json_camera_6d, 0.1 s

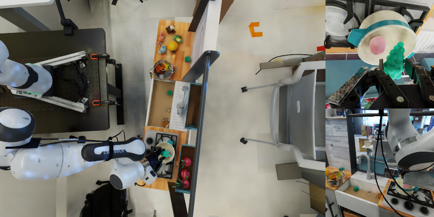R 1 259 948, 54 -9 83, -4 -100 -8, 40. Camera 1092, 0 -4 -100
{"arm": {"position": [0.001, 0.259, 0.948], "rotation": [-0.839, -0.009, 0.545, -0.041, -0.996, -0.079], "gripper": 0.040}}

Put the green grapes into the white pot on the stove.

{"arm": {"position": [-0.004, 0.261, 0.971], "rotation": [-0.807, 0.054, 0.587, -0.082, -0.996, -0.020], "gripper": 0.001}}
